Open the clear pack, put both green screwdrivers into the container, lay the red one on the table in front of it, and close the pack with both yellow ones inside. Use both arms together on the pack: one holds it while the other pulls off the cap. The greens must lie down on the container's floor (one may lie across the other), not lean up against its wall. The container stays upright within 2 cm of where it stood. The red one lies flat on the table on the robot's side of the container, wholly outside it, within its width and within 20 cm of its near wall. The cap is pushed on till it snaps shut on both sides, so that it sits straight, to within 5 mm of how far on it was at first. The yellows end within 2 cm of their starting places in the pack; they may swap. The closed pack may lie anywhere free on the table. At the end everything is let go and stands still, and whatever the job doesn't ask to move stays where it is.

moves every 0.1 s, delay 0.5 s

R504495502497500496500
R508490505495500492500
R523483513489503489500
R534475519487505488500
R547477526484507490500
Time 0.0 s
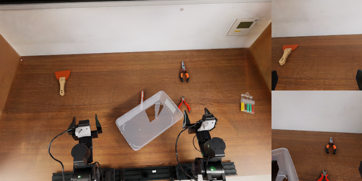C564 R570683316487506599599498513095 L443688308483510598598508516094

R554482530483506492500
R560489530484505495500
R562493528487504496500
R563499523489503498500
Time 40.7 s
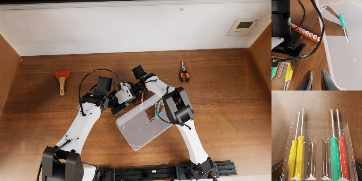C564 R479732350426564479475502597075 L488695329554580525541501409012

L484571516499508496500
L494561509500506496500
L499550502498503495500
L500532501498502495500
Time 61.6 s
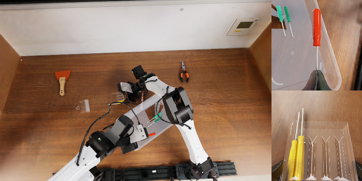C564 R479732351426564480475501597075 L504698284554582518533499406001

L525488502500495497499
L540492497498495497499
L550496494497496497499
L553503489495497497499
L553507487494496498499
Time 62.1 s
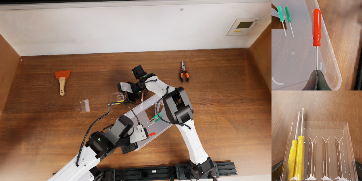C564 R479732351426564480475501597075 L505697284554582518533499406001

L541521485492494500499
L531534483491493502499
L524539484491492501499
L520543482492493502499
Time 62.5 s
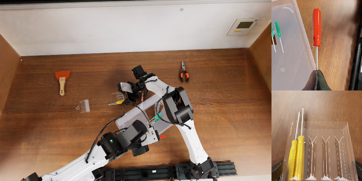C564 R479732351426564480475501597075 L518697281557581516531497405001

L518541482492497501499
L517539483492500501499
L512538492494502502499
L508538498495503503499
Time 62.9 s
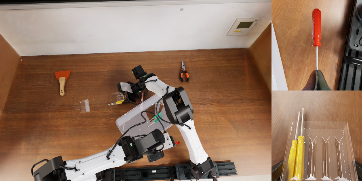C564 R479732351426564480475501597075 L534704275559580511532490406001

L506536500496504503499
L505534501497505503499
L503529500498505503499
L501524501498504502499
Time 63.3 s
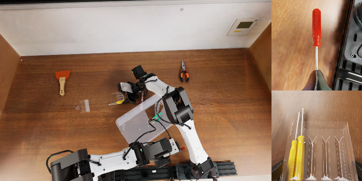C564 R479732351426564480475501597075 L542716270561579508533484407001

L500518502499503501499
L500516502
L497514501499502502499
L496511501499502502499
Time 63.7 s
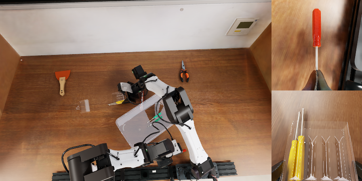C564 R479732351426564480475501597075 L546726269560580504531481407001

L497508499500502502517
L498508497501502502517
L504490503502500499511
L510472510503497496500
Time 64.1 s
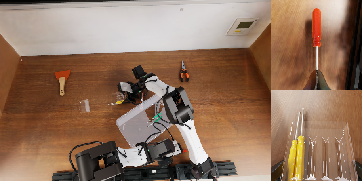C564 R479732351426564480475501597075 L547729270560580503530481407001

L498468506503495498500
L490464503503494497500
L492454504505496495500
L495448506506499495500
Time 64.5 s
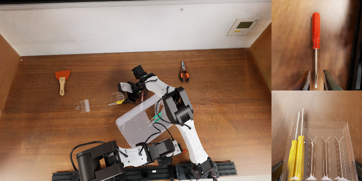C564 R479732351426564480475501597075 L547730270560580503530481407017

L489449513507502497500
L486447520509505497500
L479449525511507497500
L475452526512508499500
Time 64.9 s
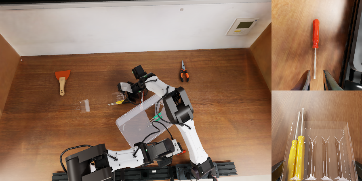C564 R479732351426564480475501597075 L545721270561579506533482407017

L465467520510508501500
L458479517508507502500
L460489515506503502500
L464498512505501503500
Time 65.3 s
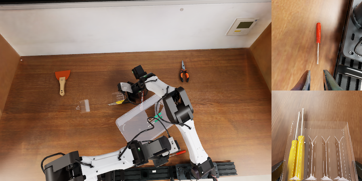C564 R479732351426564480475501597075 L538708272560580510533487406017

L478503506502501503500
L489504502501502502500
L496503499500503502500
L496504499
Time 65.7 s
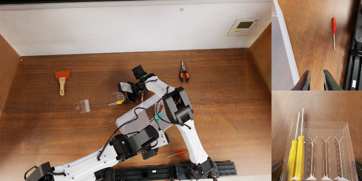C564 R479732351426564480475501597075 L524698279558580516532496405017

L497503499
L497502500
L498502499
hold
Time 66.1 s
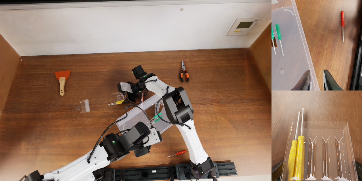C564 R479732351426564480475501597075 L518697281556580519533500405017

hold
hold
hold
hold
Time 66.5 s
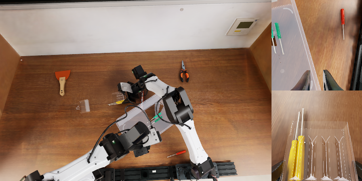C564 R479732351426564480475501597075 L517698281555581518531500405017

L493498503502507498505
L486496506503514496505
L471487521508515495512
L463477532511516493510
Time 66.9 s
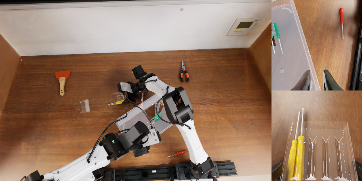C564 R479732351426564480475501597075 L517698281556581518530500405017

L451482540511514495516
L447487544511513497512
L443493545510512498516
L441496545509512499511
L440498545509511498515
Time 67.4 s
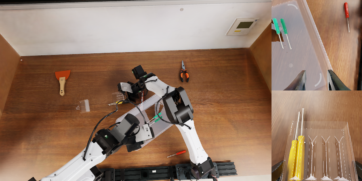C564 R479732351426564480475501597075 L508697287557581516527500404029

L439501545509510498510
L438506544509509499513
L438509544508508500509
L437514543507507501511
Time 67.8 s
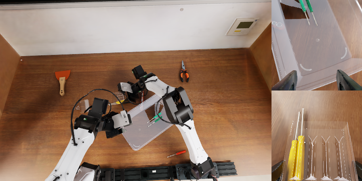C564 R479732351426564480475501597075 L485698300556581515527499404050

L435518543506506503507
L435519542505505502511
L436520541504505502508
L441522538503503501511
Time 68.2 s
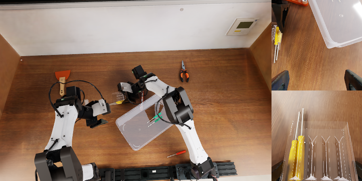C564 R479732351426564480475501597075 L462701314558580514527498404069

L446524534501502500507
L465530520500501499505
L481535510
L495527503
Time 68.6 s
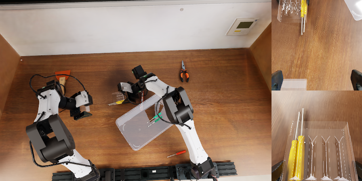C564 R479732351426564480475501597075 L439708327559580515526499403083

L500518500
L502512498
L501509499
L501508499
